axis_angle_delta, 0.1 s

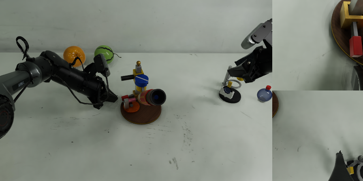R 520 -258 154, 58 45 -68, 71 -69 15, 35. L 530 88 31, 18 -70 -69, -97 -26 1, 0. Camera 18 28 527, 74 -2 -67, -1 -100 1

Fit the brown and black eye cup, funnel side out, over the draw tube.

right position: 1.6 -2.3 -0.3; rotation: 0.91 0.41 0.10 5.0; gripper: 3.5
left position: 0.0 0.0 0.0
